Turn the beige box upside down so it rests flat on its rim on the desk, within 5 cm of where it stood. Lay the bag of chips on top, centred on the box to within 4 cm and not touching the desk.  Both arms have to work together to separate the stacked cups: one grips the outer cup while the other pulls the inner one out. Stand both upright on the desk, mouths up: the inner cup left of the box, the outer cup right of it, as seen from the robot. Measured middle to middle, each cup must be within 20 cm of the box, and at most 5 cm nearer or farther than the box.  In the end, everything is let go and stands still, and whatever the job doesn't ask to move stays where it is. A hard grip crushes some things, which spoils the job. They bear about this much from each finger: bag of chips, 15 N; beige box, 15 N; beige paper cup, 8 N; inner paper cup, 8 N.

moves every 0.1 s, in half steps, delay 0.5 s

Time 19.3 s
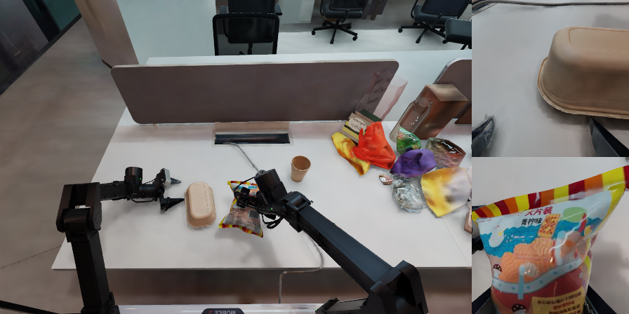C550 R502676349460581544587548490064 L434709380586543529533497406087

R435506530497474497500 L462416442500494494500
R435508530496474499500 L462416442500494492500
R462508514496482499500 L479448460498498494500
R487508497496492499500 L496478478
R499506490 L506496492
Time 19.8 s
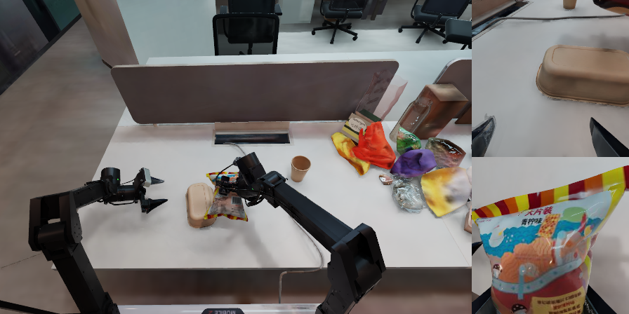C550 R486675360452580536587549507064 L423693371585541534538499407087

R498504492 L505496495
R498504492 L503496497
R498504492 L503496497
R498504492 L503496497
R501502496 L503496497
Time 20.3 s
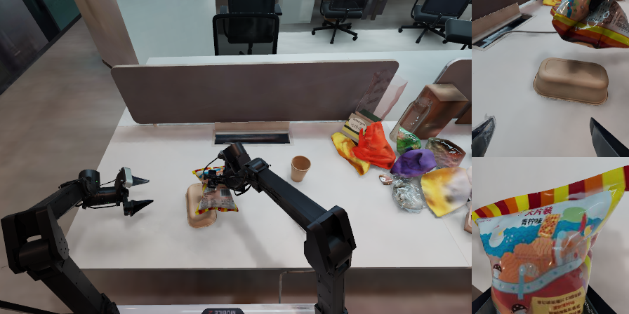C550 R477676365448580529586549517064 L416681363584538537541498409087

L502498499
hold
hold
hold
R468506502
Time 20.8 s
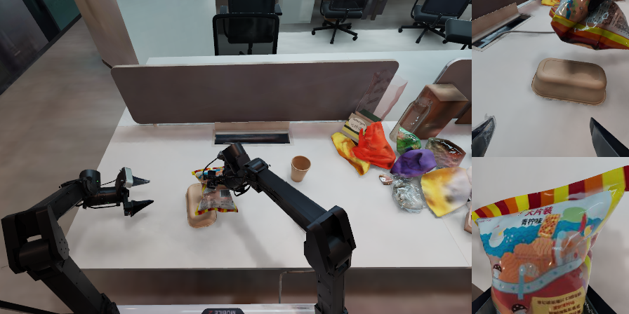C550 R476676365448581529585549518064 L416681362585539537540498409087

R433510505
R415516506
R422518508
R451524511
R473534509
R488532509
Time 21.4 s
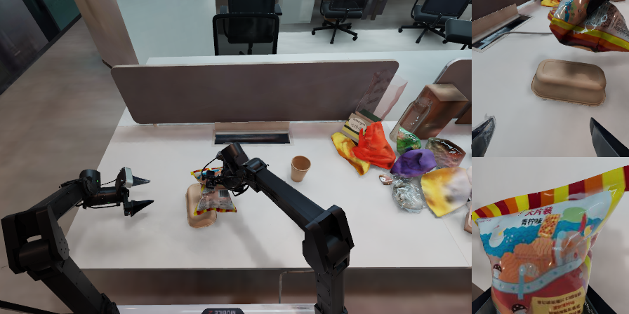C550 R473676365448581528585549518064 L417681362585538536540498408087

R494526508
R498514507504502499524
R498504507504502499524
R497502505502502499516
R499502504
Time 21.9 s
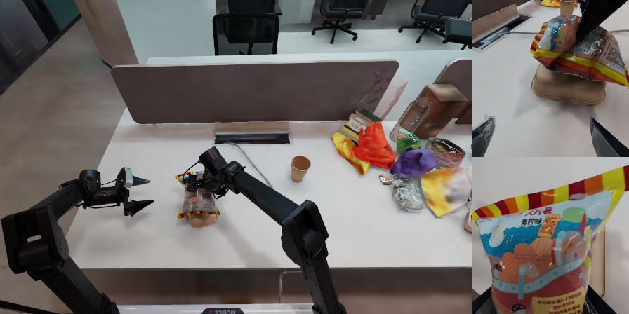C550 R460683365448581527585549518064 L417681362585538536540498408087

R499502504
R499502504
R499502504
hold
hold
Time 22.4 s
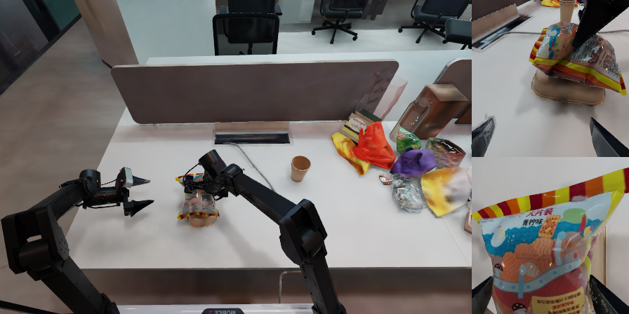C550 R459685365448581527585549517087 L417681362585538536540498408087

hold
hold
hold
R518472489
R536446480
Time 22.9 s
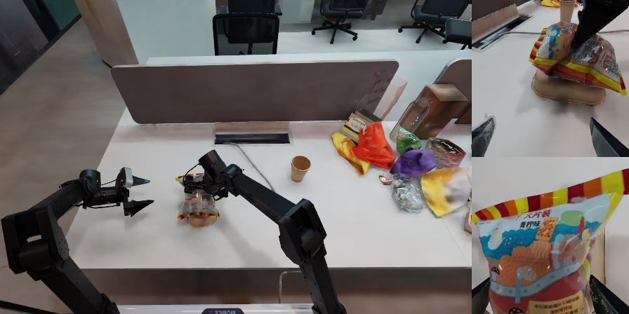C550 R459685366449581528586549517087 L417681362585538536540498408087

R555430475502500499500
R564432477506500498500
R590464488511502495500
R610486500519504493500
R623494513529504492500
R624492521536504495500
R624492521536504495500
R622492521536504495500
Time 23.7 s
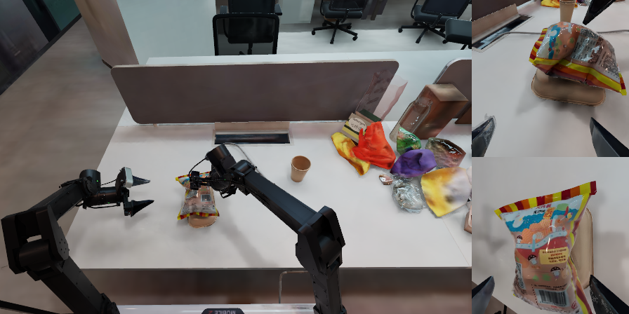C550 R468673362448580531586548518087 L417681362585538536540498408087

R622494521535504493500
R621494519535502493500
R619494518536502495500
R618494516536502495500
R610500518540502494500
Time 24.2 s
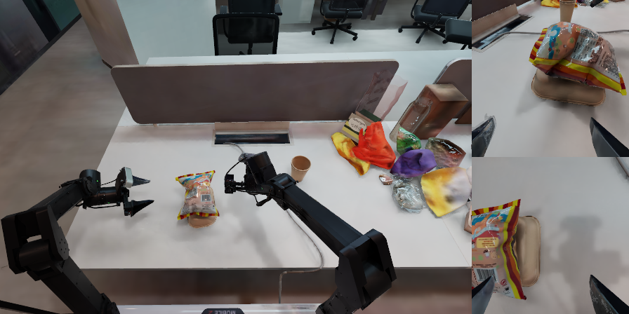C550 R498673364454574549589540522087 L417681362585538536540498408087

R605508520541502491500
R597518522545502490500
R592522525549502489500
R584532529553504490500
R578538529557506489500
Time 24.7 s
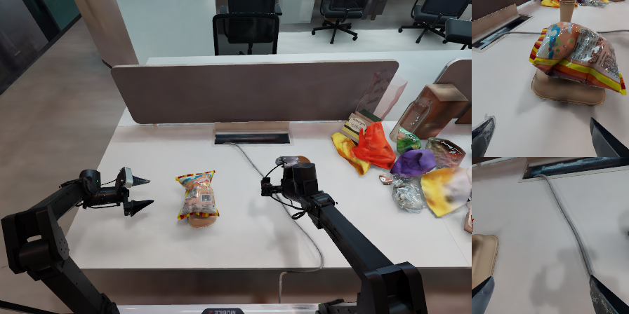C550 R527673368462561569592530525087 L417681362585538536540498408087

R569532527555506488500
R561522525555504488500
R542506518541502491500
R524496506529500492500
R507488502517498495500
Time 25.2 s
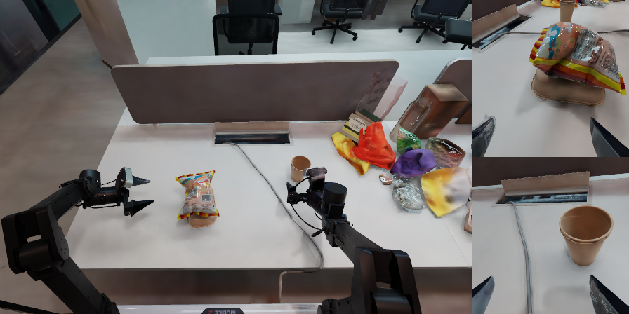C550 R551683374470538588595516526087 L417681362585538536540498408087

R502494499508498498500
R499496498
hold
R499500496
R499500496
